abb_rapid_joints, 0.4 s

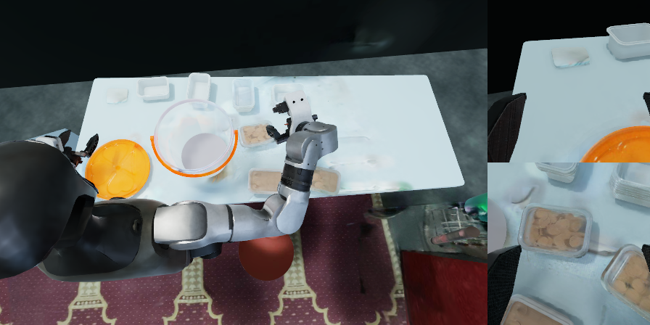R joints -3 -69 -37 6 12 61 76, 241 -367 180, 58 25 -77, 28 -95 -10, 82. L joints 3 11 26 -26 -5 31 -39, 295 211 111, 93 -25 -29, -25 -97 2, 82. Camera -17 -239 764, 27 -2 -96, -9 -100 0
T_ROB_R: MoveAbsJ [-2.6,-68.8,-36.6,6.2,12.4,60.9,76.1], vmax, fine, tool0;
T_ROB_R: g_MoveTo 82.2;
T_ROB_L: MoveAbsJ [3.0,10.9,26.3,-26.0,-5.3,31.4,-39.2], vmax, fine, tool0;
T_ROB_L: g_MoveTo 82.2;

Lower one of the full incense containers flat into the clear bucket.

T_ROB_R: MoveAbsJ [-17.3,-55.1,-44.4,21.0,8.5,68.5,53.5], vmax, fine, tool0;
